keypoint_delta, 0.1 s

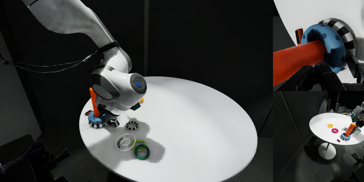R -167 463 580, -50 74 44, 55 67 -50, 35. Camera 508, -1 47 88, 100 1 0

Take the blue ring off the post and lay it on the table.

R500500501520523483482477518
